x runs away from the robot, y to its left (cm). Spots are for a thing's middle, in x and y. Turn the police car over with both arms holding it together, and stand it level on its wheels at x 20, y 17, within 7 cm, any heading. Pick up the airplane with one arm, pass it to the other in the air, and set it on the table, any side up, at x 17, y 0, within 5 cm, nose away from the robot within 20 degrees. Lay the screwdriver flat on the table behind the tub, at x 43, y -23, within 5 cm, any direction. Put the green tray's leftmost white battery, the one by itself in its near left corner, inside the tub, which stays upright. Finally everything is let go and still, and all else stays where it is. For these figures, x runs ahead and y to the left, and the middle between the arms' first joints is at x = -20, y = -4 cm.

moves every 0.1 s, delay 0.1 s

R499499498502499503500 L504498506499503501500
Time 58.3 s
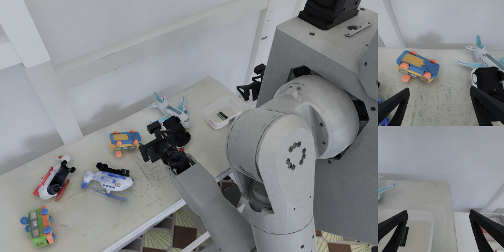C549 R565693480444534576580500560089e652685346 L467697409449539577583497556089e560685280

R497498494504498506500 L507495513498506503500
R496497488506495511500 L515489529495513507500
R496500483507493513500 L520482541492519510500
R496500480508491515500 L523477551490525513500
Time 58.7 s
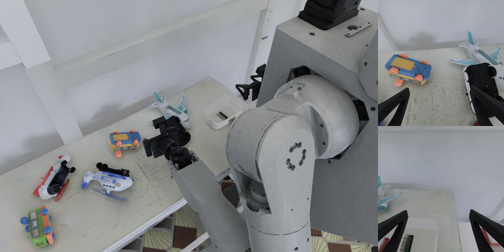C549 R562689478437520575577504563089e654684344 L473696415456541580589505546089e553686280

R496499479509490517500 L521474553489527515500
R494497476509486517500 L520477552488529515500e400504522
R494497475508484516500 L520478552488531516500e393497531
R493494473506480516500 L519481549487533516500e390489536
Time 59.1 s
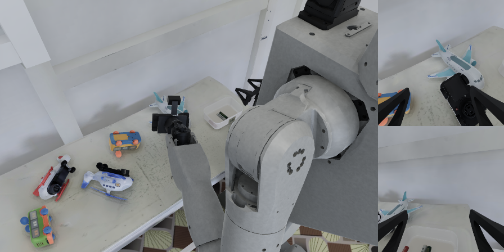C549 R559686470424492564563513576089e658682342 L483689432476546585596522515089e527688285

R492492471505477517500 L518482548485535517500e386481544
R491492470502475516500 L516483546484536518500e384473550
R489492471498474514500 L515483545484538519500e384465557
R489490472494473512500 L514485542482541521500e383456562
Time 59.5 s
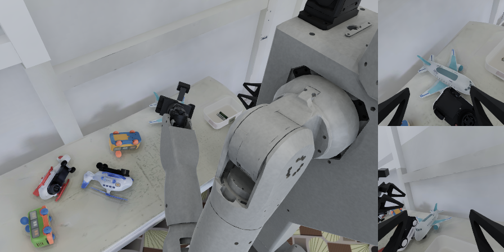C549 R555682458412469536531521593089e666681350 L490686444495553585593533485089e504686293

R490489474492473510500 L511486541481544522500e385449568
R491491475488474509500 L508488538480548524500e387441573
R492491476484474509500 L505489536478551526500e390435579
R492492478483477508500 L501491531478553527500e397432580
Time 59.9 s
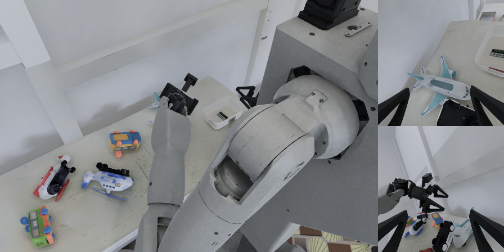C549 R551677446410457507490536593089e671682361 L497684452510560579582540459089e486681304

R496497488490488504500 L495493525479548525500e409435573
R497497489490489504500 L491494521478550527500e415433574
R498498491492491503500 L487495516480545525500e427438567
R497499492494493502500 L483497512478549527500e432436568
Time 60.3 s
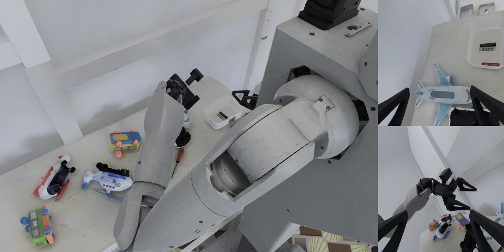C549 R549674440413450496468550581089e672683365 L501683457524568570563544436089e473674315

R498498494494494502500 L479498508478553529500e438435571
R500500496495496502500 L474501503477557531500e444434571
R500501497498498501500 L470503498477560532500e450435571
R501501498 L464506490476563533500e455436566
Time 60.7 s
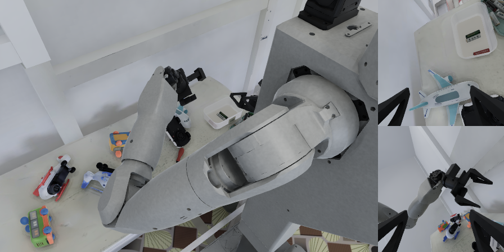C549 R548674439415448494462554575089e672683367 L503684459534578553533543416089e463665327

L458508484477564534500e459436561
L451510477478565535500e462437553
L446512471479565535500e465439545
L441515466481562534500e467442534
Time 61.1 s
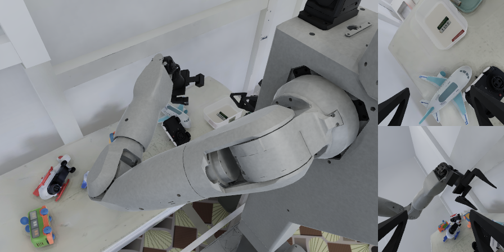C549 R548674439415448494462554575089e672683367 L502688456535590526486533407089e456655338

L439518464483557532500e470446523
L444520467486546526500e474454514
L452520473490535520500e479463507
L466513486494519512500e485473503
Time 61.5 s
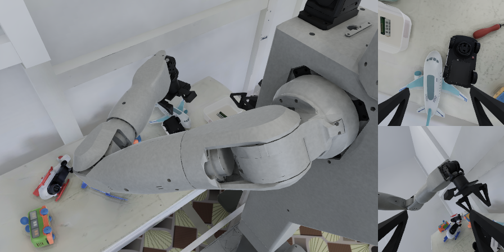C549 R548674439415448494462554575089e672683367 L491696445516599497433508427089e449643344

L482504497498504505500
L493496504
L498497503
L498498502
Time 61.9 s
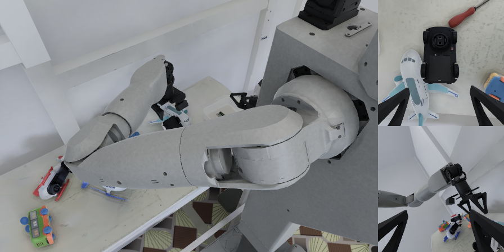C549 R548674439415448494462554575089e672683367 L484700442507599491425500434089e446638344

L498497502
L499498502
L499499501
hold
hold
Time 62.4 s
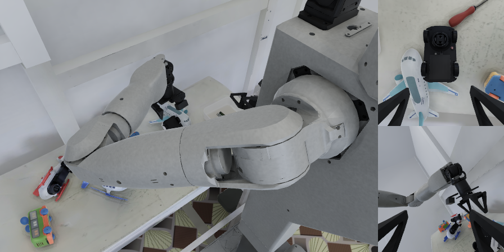C549 R548674439415448494462554575089e672683367 L484700442507599492425500434089e446638344

L500502500500500500495
L500505499500500500495
L500513499
L500519498e498495500
L502528495e499498500
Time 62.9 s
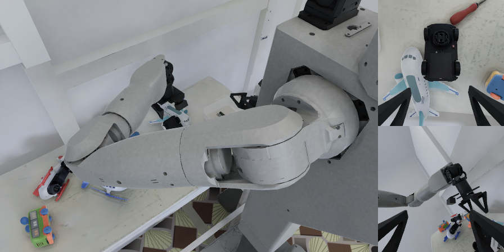C549 R548674439415448494462554575089e672683367 L484702443507599493425501434085e446638345

L501529495
L498522500
L501523498
L503518497
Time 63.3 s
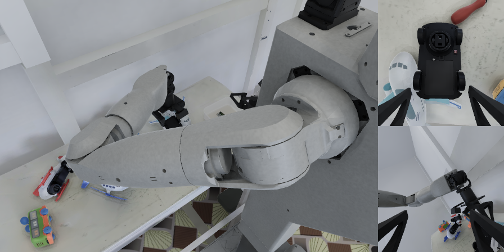C549 R548674439415448494462554575089e672683367 L484711442507600493425501433085e446639345

L503513497
L502506498500500500477
L500503500500500500477
L500502499500500500486
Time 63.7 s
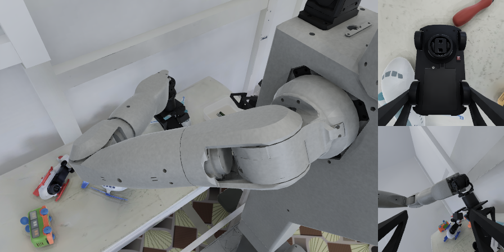C549 R548674439415448494462554575089e672683367 L485716441507599492425500434077e447641345

L500502499500500500486
L500501499500500500486e498496500
Le498497501
hold
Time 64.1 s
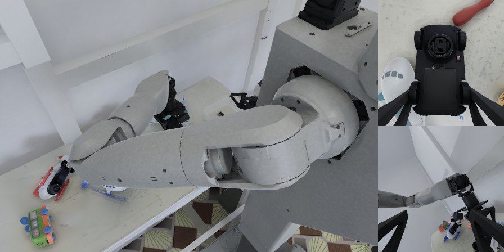C549 R548674439415448494462554575089e672683367 L485716441507599492425500434077e447640345

hold
hold
R499500499498498501500 L500496500
R498499497496496502500 L500491500
R496497492491491503500 L502478500500500498490
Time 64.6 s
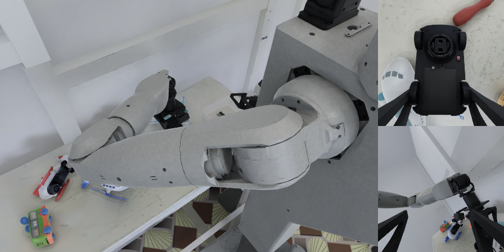C549 R548674438416447494460555573089e672683367 L485716441507599492425500434077e447640345

R495494490487488505500 L505465499500501496490
R494492487483484506500 L510449500501502492490
R493492486480481507500 L514441499502503488490
R493492485478480506500 L522439495502504484490
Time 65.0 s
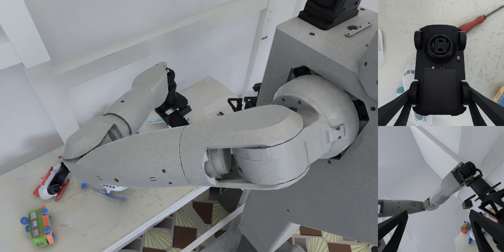C549 R546671432422439490443565550089e670684368 L490703439517598491425507434077e444636343

R493493487477480505500 L525441492501505482490
R494492487476480504500 L527442491501505481490e488476494
R493493486475480504500 L528441493501505480490e489476496
R493493487475481503500 L527437495502505480490
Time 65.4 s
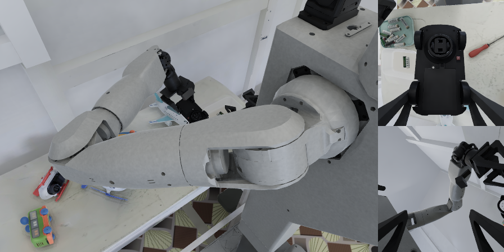C549 R544668426430429490429570506089e669684368 L502680436543590490426528439077e440629341

R493493487475481503500 L528438495502505481490
R493491488476482503500e510497515 L526447493502505483490
R492490487477484502500e516495524 L524454493501504485490
R490490490483486500500e515495529 L516468496501503489490
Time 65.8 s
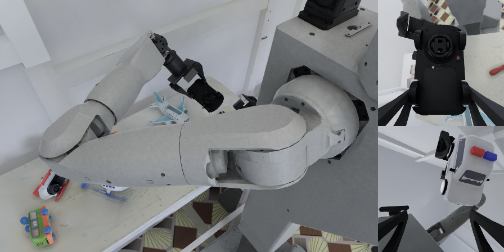C549 R541666420435424500430560463089e669684368 L513658433564575488433548444077e438624340

R492486499488490501500 L510478498501502493490
R492486501495495501500 L504489499501501497490
R493488500e504499527 L502494499
R495494499e505498525 L500495500e498493500
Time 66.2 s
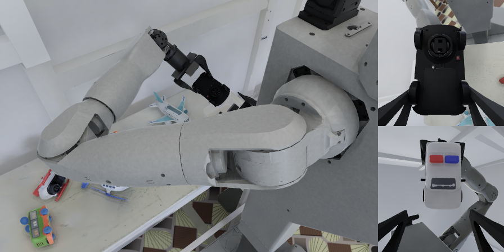C549 R538662418435424505435553446089e673683376 L517652432570570486436554445077e438623340

R498497501 L500495501e498492500
R501497507 L500494501
R500499502 L500496501
hold
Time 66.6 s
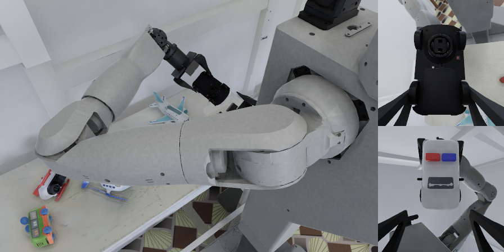C549 R537661418434425503435554446089e674683381 L517651433570570487436554446077e437621340

hold
hold
hold
hold
